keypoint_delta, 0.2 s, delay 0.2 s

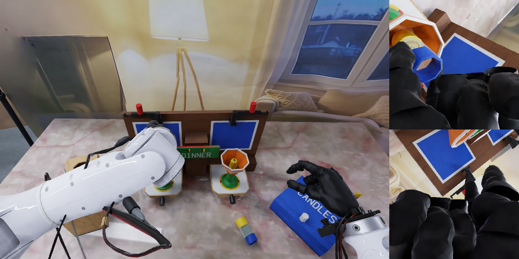R 243 450 296, -94 7 33, -33 9 -94, 9, tips -8 -140 175, -8 -161 177, -18 -134 104, -4 -136 98, 14 -135 95. L -111 505 403, 1 100 0, -17 0 99, 28, tips 10 132 195, 9 174 183, 1 131 108, 14 131 99, 30 132 94. Camera 723, 0 70 71, 100 0 0

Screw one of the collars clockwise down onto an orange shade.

R500500500502500504499501496t500500500i500500500 L499500501507500473491500528t500500500
